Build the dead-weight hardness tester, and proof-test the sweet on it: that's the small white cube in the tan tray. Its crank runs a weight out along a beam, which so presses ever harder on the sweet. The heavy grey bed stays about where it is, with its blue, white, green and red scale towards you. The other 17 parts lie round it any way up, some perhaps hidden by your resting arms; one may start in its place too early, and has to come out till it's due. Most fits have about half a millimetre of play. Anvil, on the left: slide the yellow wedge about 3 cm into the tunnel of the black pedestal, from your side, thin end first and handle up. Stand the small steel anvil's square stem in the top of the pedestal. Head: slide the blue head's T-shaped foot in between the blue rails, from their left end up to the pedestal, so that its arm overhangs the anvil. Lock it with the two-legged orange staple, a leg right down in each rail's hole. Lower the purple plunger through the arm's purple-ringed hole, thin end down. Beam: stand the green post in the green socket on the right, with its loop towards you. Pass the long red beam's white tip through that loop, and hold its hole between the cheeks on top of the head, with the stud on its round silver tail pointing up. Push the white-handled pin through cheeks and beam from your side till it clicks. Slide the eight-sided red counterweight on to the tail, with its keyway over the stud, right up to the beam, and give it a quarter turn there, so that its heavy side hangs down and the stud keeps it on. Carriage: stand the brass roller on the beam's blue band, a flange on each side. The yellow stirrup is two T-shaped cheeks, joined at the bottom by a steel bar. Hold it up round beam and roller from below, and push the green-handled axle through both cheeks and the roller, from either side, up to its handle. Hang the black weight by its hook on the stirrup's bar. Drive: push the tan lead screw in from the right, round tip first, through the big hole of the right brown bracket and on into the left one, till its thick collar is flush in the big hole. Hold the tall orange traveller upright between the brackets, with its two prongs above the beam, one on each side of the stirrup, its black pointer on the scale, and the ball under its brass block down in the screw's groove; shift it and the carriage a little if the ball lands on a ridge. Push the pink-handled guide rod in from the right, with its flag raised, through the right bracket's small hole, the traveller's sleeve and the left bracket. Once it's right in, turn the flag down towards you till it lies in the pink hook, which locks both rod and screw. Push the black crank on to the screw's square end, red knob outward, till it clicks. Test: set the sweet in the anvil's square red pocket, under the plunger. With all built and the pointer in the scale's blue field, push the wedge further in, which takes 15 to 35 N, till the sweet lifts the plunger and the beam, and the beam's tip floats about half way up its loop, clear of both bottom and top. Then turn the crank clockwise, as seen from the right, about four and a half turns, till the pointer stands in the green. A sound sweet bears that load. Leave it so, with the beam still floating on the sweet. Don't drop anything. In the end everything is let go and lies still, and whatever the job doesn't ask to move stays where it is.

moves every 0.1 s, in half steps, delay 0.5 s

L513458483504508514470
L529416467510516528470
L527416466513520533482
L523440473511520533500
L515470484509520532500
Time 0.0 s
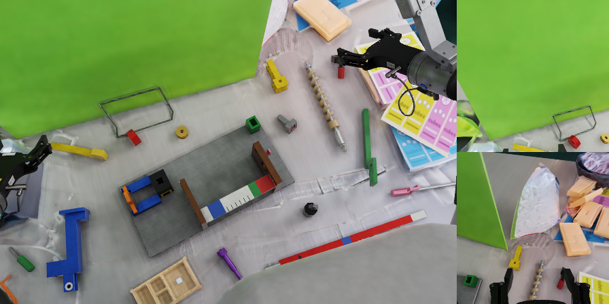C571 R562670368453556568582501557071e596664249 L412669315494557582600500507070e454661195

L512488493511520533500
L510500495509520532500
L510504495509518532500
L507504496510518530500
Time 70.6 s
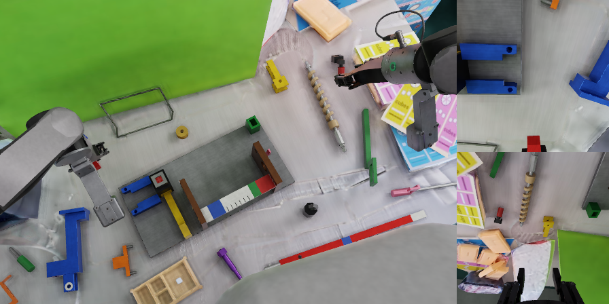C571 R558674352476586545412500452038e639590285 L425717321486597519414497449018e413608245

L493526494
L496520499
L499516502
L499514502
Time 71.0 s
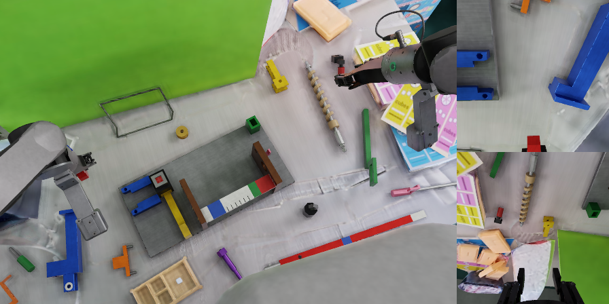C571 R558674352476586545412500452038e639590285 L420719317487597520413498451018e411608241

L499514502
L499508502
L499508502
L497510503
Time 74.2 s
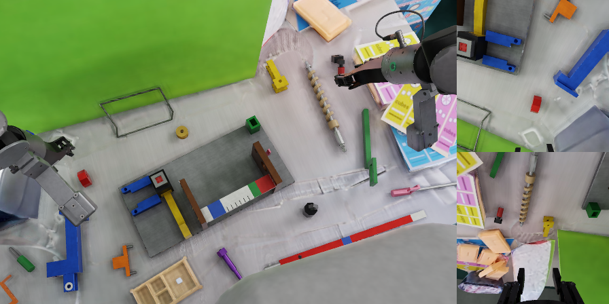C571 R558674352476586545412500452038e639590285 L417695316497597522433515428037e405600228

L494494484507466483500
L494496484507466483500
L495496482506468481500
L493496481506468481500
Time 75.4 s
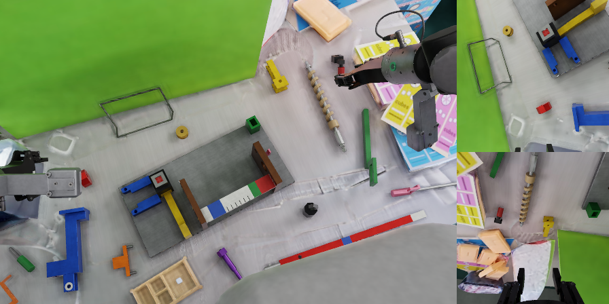C571 R558674352476586545412500452038e639590285 L414690307512590542511541409037e403599204

L504508464503466482500
L506506464504468480500
L504506464506468481500
L503508463505466483500
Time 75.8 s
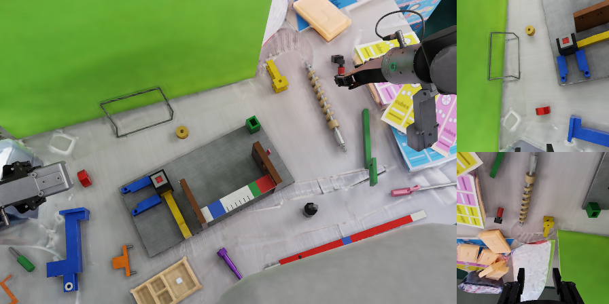C571 R558674352476586545412500452038e639590285 L413690303513586550538542418037e404597197

L504508464505466483500
L506506464506468481500
L507506462504468480500
L506506464504468480500
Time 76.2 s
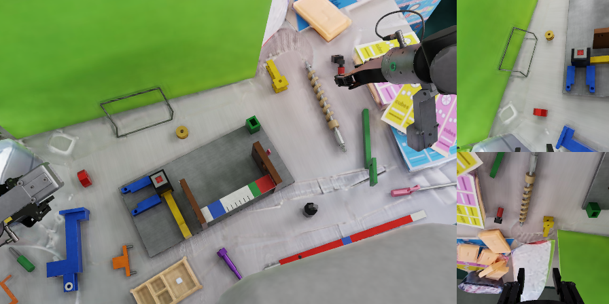C571 R558674352476586545412500452038e639590285 L414690297511581557563539433037e406595190

L508506465506468481500
L506508464505468483500
L506508464505468483500
L509522463506466481500
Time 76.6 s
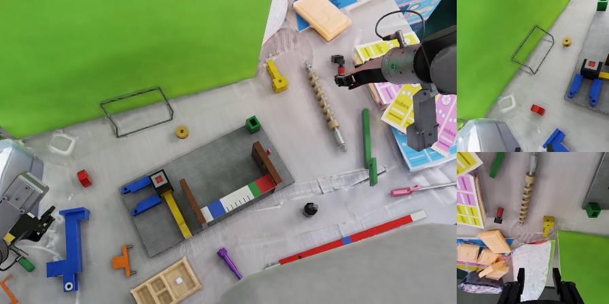C571 R558674352476586545412500452038e639590285 L414691291506577563582532453037e407592184

L512540460506466481500e494496513
L516558459503472482500e488510528
L520568460501476484500
L512564466501480488500
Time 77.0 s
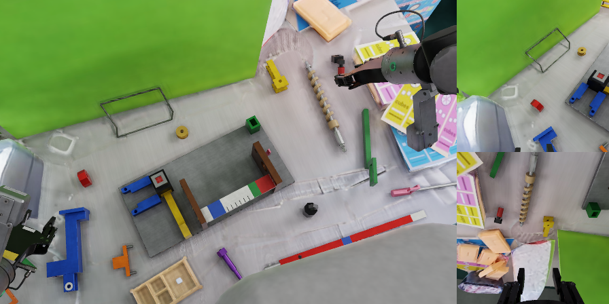C571 R558674352476586545412500452038e639590285 L415692285500573568595522476037e409590181

L512556472501484490500
L509546478500488492500
L508536481500490494500
L505530485500492494500
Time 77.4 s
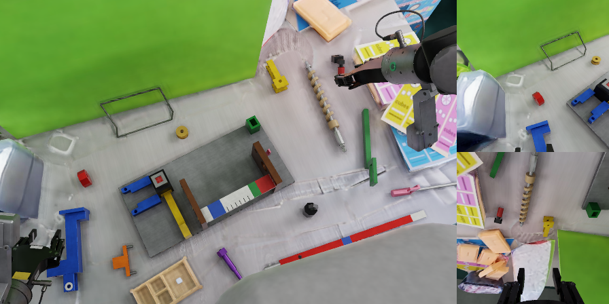C571 R558674352476586545412500452038e639590285 L416701278493570571599510499037e408592183

L505524489499494496500
L503520490501494498500
L504516493501496496500
L505516491499496496500
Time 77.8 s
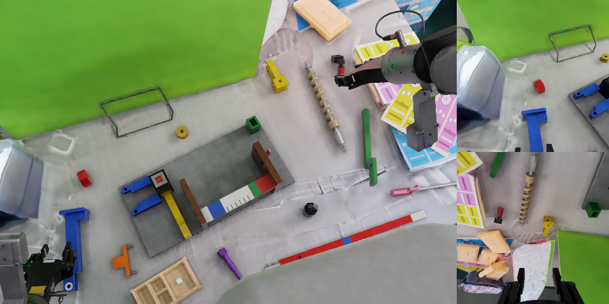C571 R558674352476586545412500452038e639590285 L418710274490570571599505509037e406597188

L502514492
L502514492501496498500
L502512494
L502508494
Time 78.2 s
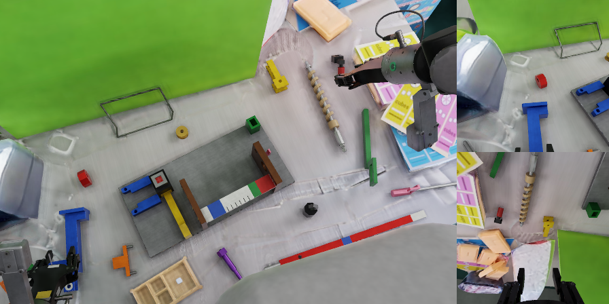C571 R558674352476586545412500452038e639590285 L418714272490570571599502513037e405599190

L501502496
hold
hold
hold
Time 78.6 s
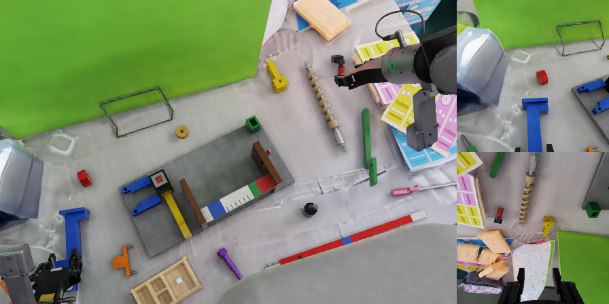C571 R558674352476586545412500452038e639590285 L419716271489569571599501515037e405601191

L500518515
L498532529501498498500
L498530535
L497522530
L497518524
L498516522
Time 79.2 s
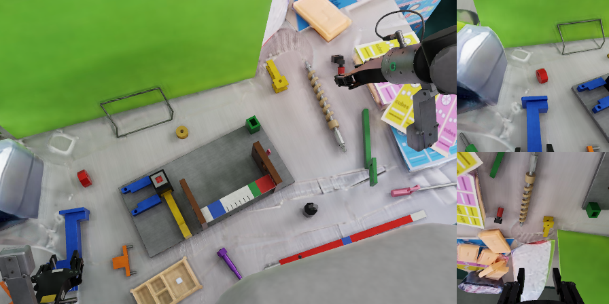C571 R558674352476586545412500452038e639590285 L419718272489570571599500515037e405603193

L499510518
L498508514
L496508513
L498508514
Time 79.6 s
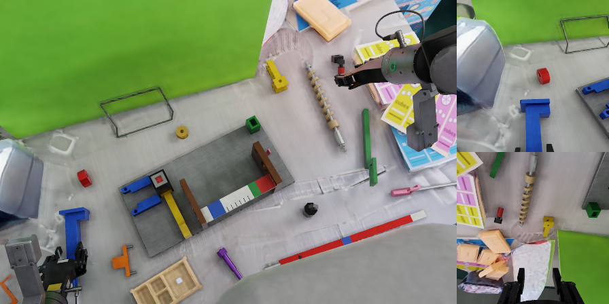C571 R558674352476586545412500452038e639590285 L418723277489570571599500516037e405608198

L498508514
L498506514
L497502510500500500462
L500500506500500500462
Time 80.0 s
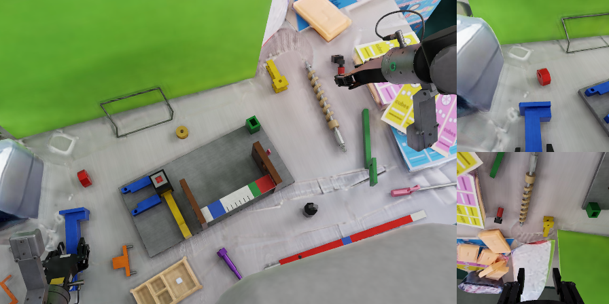C571 R558674352476586545412500452038e639590285 L418726279489570571599500516037e405610200

L498498506502500501476
L498498506502500501476
L498498506502500501476
L499498504
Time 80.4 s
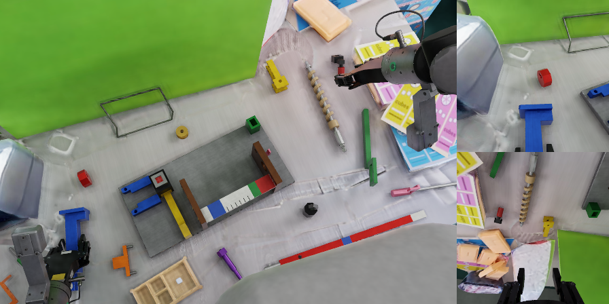C571 R558674352476586545412500452038e639590285 L418727281489570571599500516024e405612201

L499498504
L499498504
L499498504
L499498504
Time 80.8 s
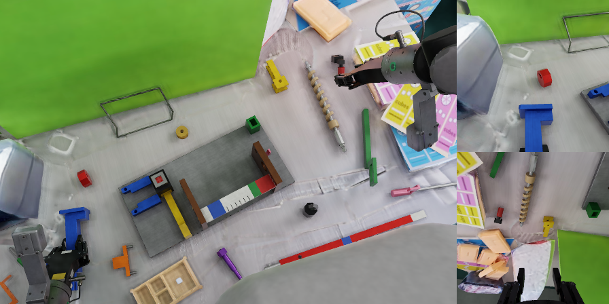C571 R558674352476586545412500452038e639590285 L418727281489569571599500516024e405610200

L499498504
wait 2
L499474502
L499450502
L500426506498506506490
L502412509497512512490
L502396513497518518490
L502386513495522524490
L504400514496524526490
L506416514496526526490
L509450511493526525490
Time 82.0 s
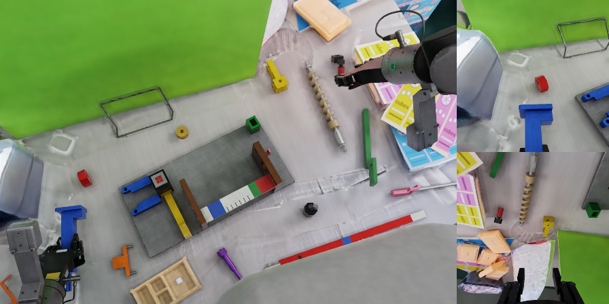C571 R558674352476586545412500452038e639590285 L419715281489571569599504511024e405603194

L509468513495526525490
L511484512493526525490
L510490509492526527490
L511492512493526525490
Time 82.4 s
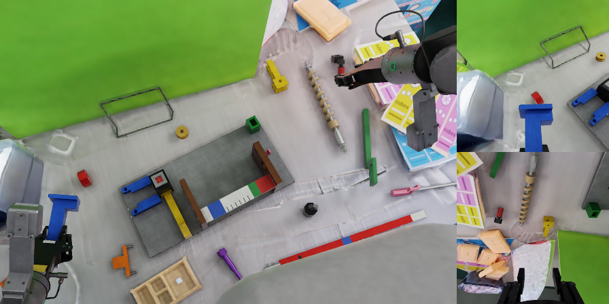C571 R558674352476586545412500452038e639590285 L420697282489573568597523491024e407593185

L513492512493526525490
L513492512495526525490
L515492513493526525490
L514494510491526524490
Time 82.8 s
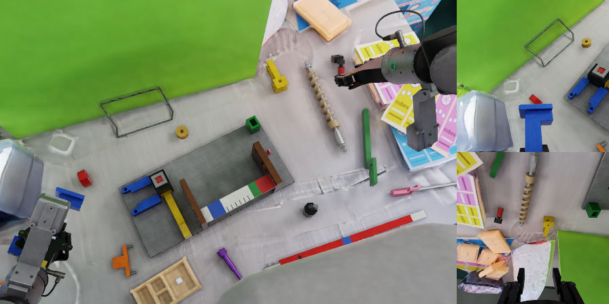C571 R558674352476586545412500452038e639590285 L421693284487575565587540471024e407592184

L513490512493528525490
L511492512494528527490
L511492512495526525490
L514494510493526525490
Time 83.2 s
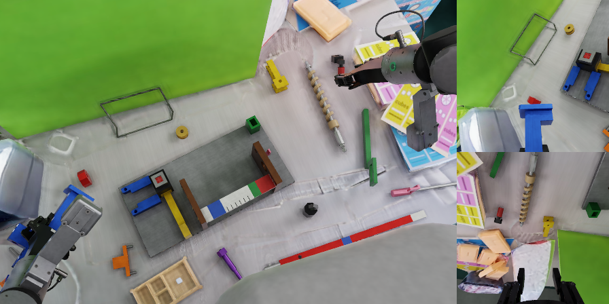C571 R558674352476586545412500452038e639590285 L423693285485576563570553452024e407593186

L511492512492526527490
L511492512493526525490
L511494512493526525490
L511496512493526525490
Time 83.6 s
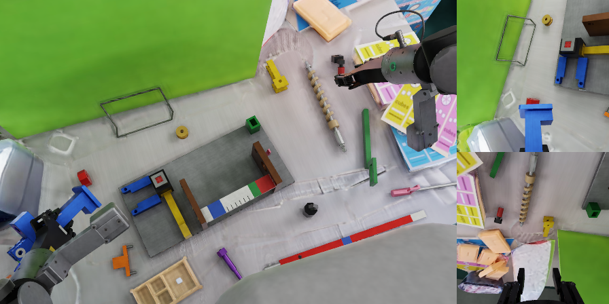C571 R558674352476586545412500452038e639590285 L425692287483577562547561437024e406595188

L514496510493526525490
L512498510493526525490
L512500510493526525490
L512500510493526525490
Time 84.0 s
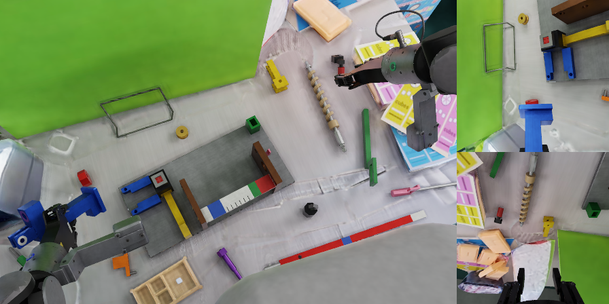C571 R558674352476586545412500452038e639590285 L427692289480578560521563425024e405597190

L512500510493526525490
L510500509492526527490
L510502509492526527490e501520511
L510502509493526525490e502520509
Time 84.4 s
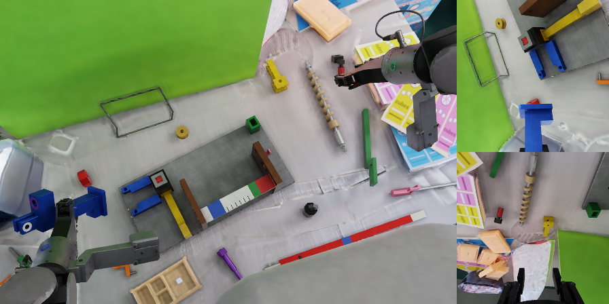C571 R558674352476586545412500452038e639590285 L429692290477577559493560420024e405599194

L511504505493524523490
L511502505493524525490
L512502508493526525490
L512502510493526525490
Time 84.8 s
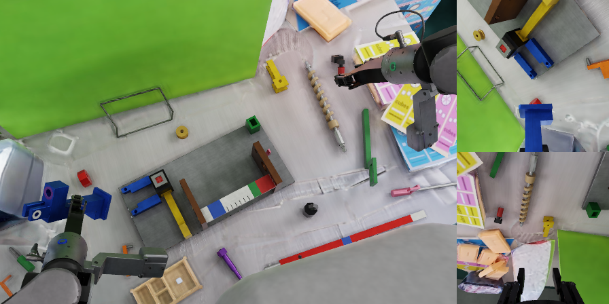C571 R558674352476586545412500452038e639590285 L431692292474576560465550421024e404602197

L510500509492526527490
L510500509493526525490
L509500511493526525490
L509526511492526527490
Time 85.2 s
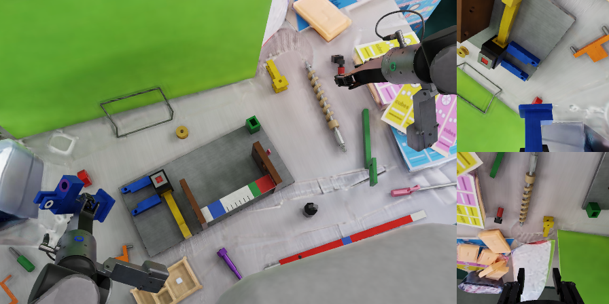C571 R558674352476586545412500452038e639590285 L433693293471574560442537427024e404605200

L513550512493526525490
L513560504493518517490
L510552501495510511490
L506540502498508508490
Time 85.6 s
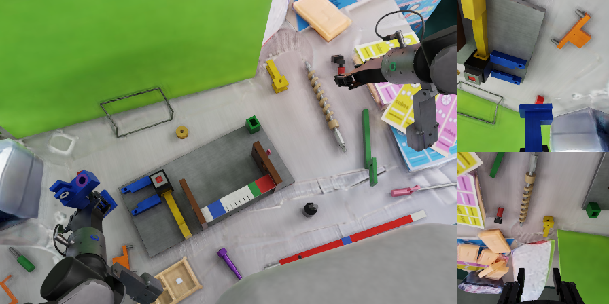C571 R558674352476586545412500452038e639590285 L435693295469573561423519439024e404607204

L506532502498506506490
L504526499498504506490
L504514501
L504510501
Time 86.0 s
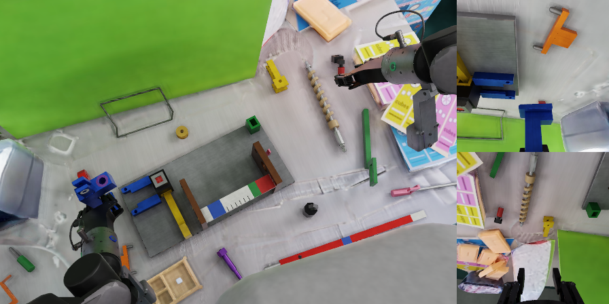C571 R558674352476586545412500452038e639590285 L437703297467571563414505450024e405612210

L504510501e505512497
L506512502e505514497
L504512501
L505510504
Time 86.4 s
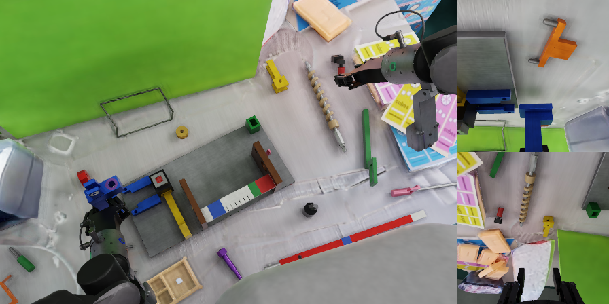C571 R558674352476586545412500452038e639590285 L438709297467570563412501453024e406616213

L505510506
L503504505
hold
hold
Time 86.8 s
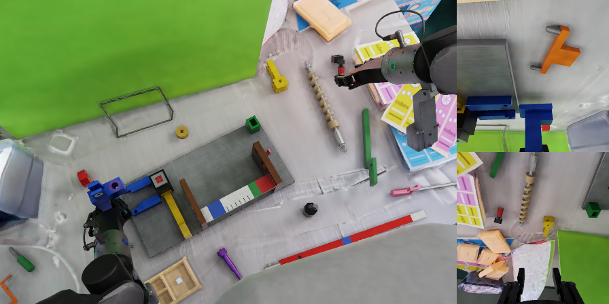C571 R558674352476586545412500452038e639590285 L439711297467570563412500453024e407618214

hold
L503498505
L508498509501500502490
L508498509
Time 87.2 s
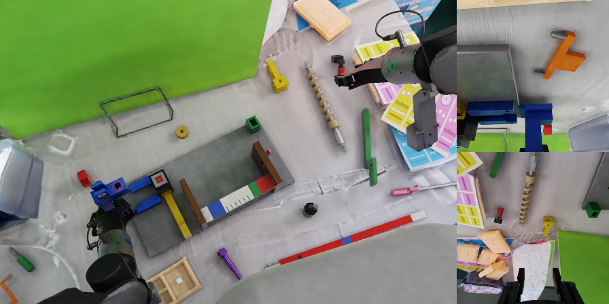C571 R558674352476586545412500452038e639590285 L439713298467570563412500453024e408620215

L508500507
L507500504
L507498504
L509498505
L508498507
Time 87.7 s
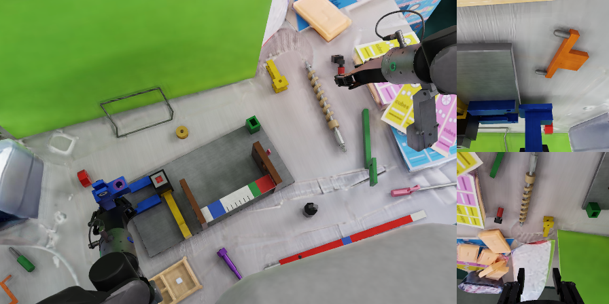C571 R558674352476586545412500452038e639590285 L440713299466570563412500453024e408620216

L505498506
L501498504
L501498504
L501498504
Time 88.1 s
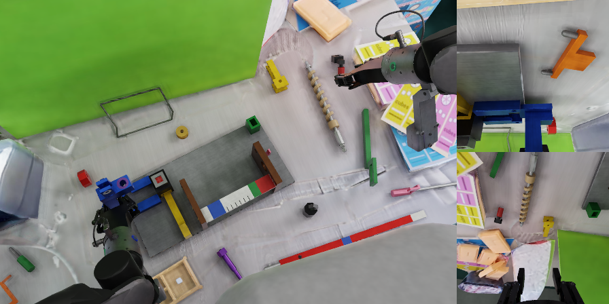C571 R558674352476586545412500452038e639590285 L442713299466570563412500453024e409621217

L501496504
L501496504
L501498504
L501498504
L503496503
L505496504502502499490
L505496506
L501496504
L497496503
L496496505
L495498503
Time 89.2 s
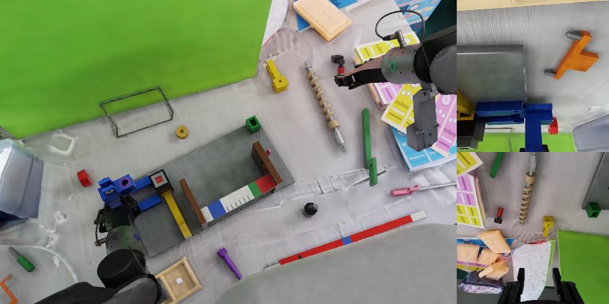C571 R558674352476586545412500452038e639590285 L443713300467570564411500454024e409622218

L496498501
L496498501
L496498501
L496498501
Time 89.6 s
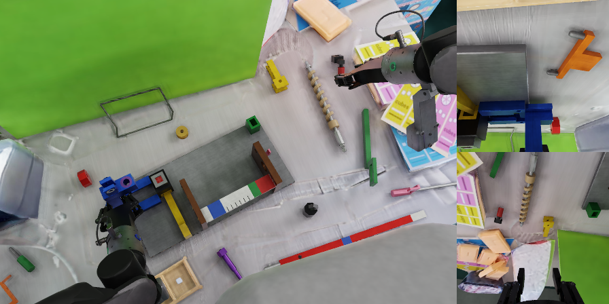C571 R558674352476586545412500452038e639590285 L443713300467570564411500454024e409622218

L496498501
L496498501
L496498501
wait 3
L505498506
L510498507
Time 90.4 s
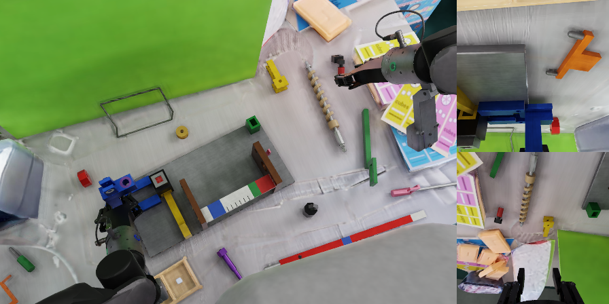C571 R558674352476586545412500452038e639590285 L443713300467570564411501454024e409622218

L514498510
L516498511
L514498510
L514498510
L514498508
L516498511
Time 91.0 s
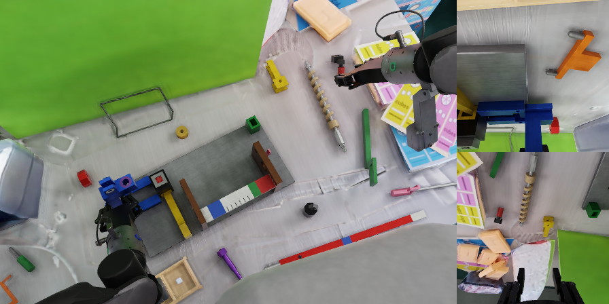C571 R558674352476586545412500452038e639590285 L443713300466569564411500453024e409622218

L512498508
L507498504
L505498504
L505498504
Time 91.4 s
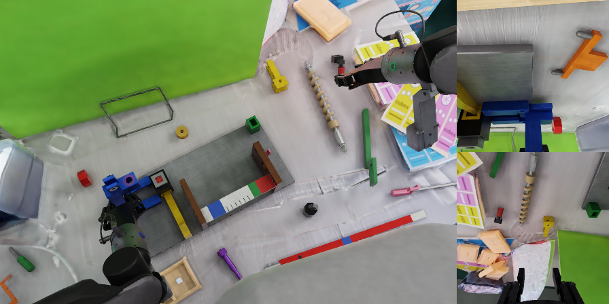C571 R558674352476586545412500452038e639590285 L445713301466569564412500453024e410623220

L505498504
L505498504
L505498504
L503498503
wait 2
L504498501502500501490
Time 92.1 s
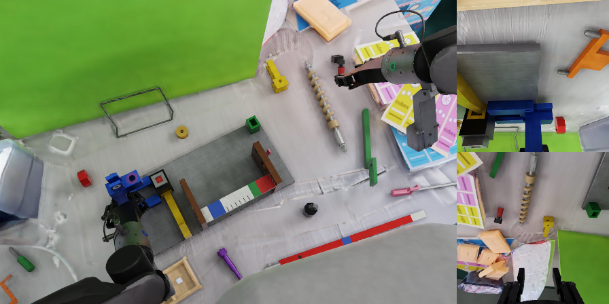C571 R558674352476586545412500452038e639590285 L446713302467569564411500454024e410624220

L506496502504500499490
L505496504
L505496506504500499490
L505496506
L504498507
L502498507
L501498502502500501490
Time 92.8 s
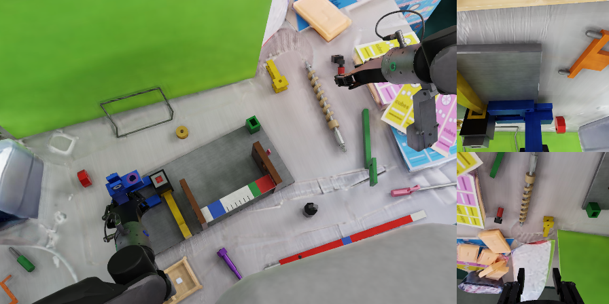C571 R558674352476586545412500452038e639590285 L446713302466569564412500453024e410624221

hold
hold
hold
hold
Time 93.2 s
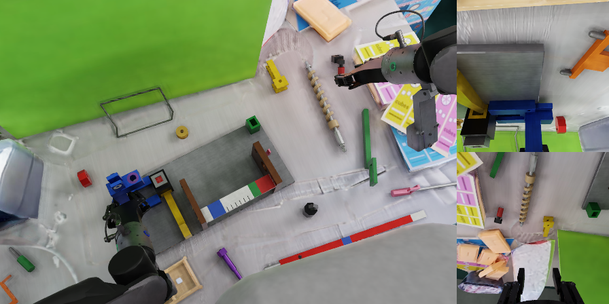C571 R558674352476586545412500452038e639590285 L446713302466569564412501453024e410624221

L502500501
L506502500
L510502503
L513502506
L512502503
L512502503
L512502503
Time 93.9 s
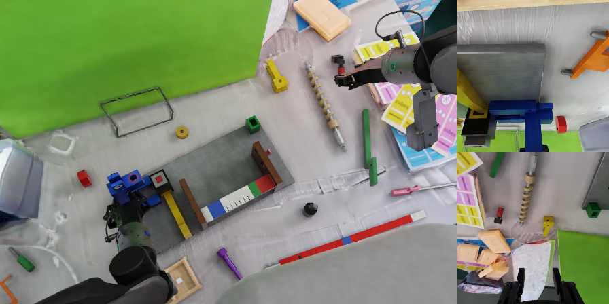C571 R558674352476586545412500452038e639590285 L447713302466568565412501453024e411625221

L512502503
L513502506
L513502506
L513502504
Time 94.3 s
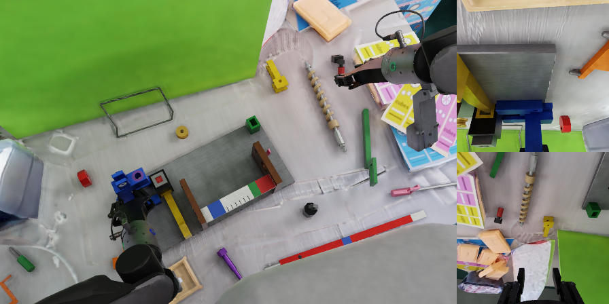C571 R558674352476586545412500452038e639590285 L449713303466568565412501453024e412626223

L515502506
L517502507
L515502505
L515502505
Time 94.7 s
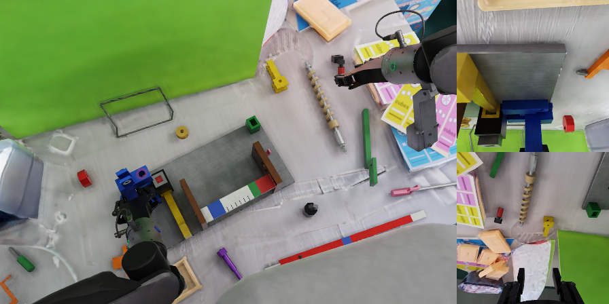C571 R558674352476586545412500452038e639590285 L451713304465568565412501452024e413627224

L517502507
L517502505e509514498
L515502505e507514496
L500500500500500500490
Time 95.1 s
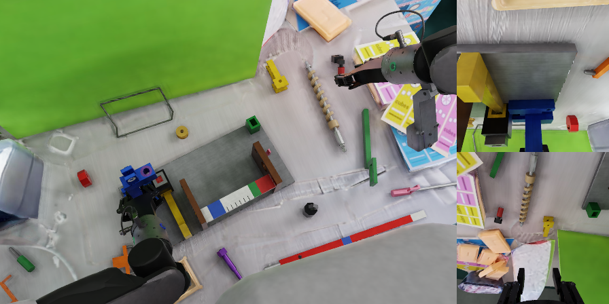C571 R558674352476586545412500452038e639590285 L453713306465568565412501452024e414629226

hold
hold
hold
L502502499
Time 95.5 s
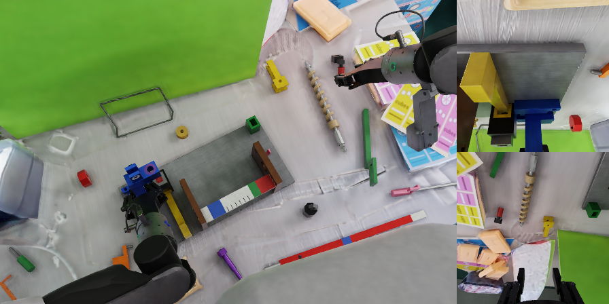C571 R558674352476586545412500452038e639590285 L454713306465568565412500452024e415630227

L504504499
L508504500
L508504500
L508504500
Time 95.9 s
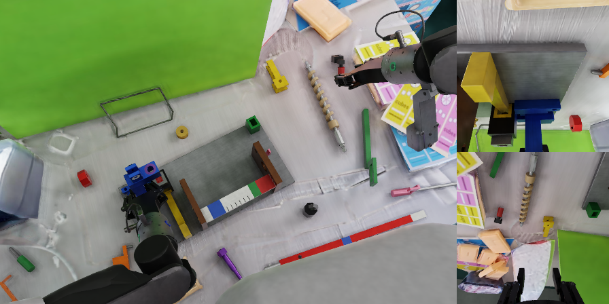C571 R558674352476586545412500452038e639590285 L454713306465568565412500452024e415631226

L508504500
L508504500
L500500500
L500500500500500500490
hold
